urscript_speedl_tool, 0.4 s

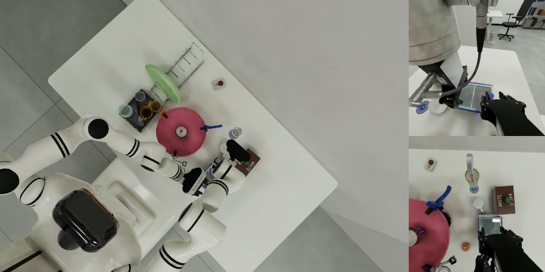R 80 1259 -47, 0 100 -1, 74 -1 -67, 54. L 14 1277 -118, 52 77 -37, -56 -2 -83, 36. Camera 1354, 1 100 7, 100 -1 0

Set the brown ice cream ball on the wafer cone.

speedl(in_tool([0.000, 0.000, 0.000, 0.00, 0.00, 0.00]), a=5) # right
rq_move(46) # right
speedl(in_tool([-0.010, 0.090, -0.008, 0.00, 0.01, 0.00]), a=5) # left
rq_move(120) # left
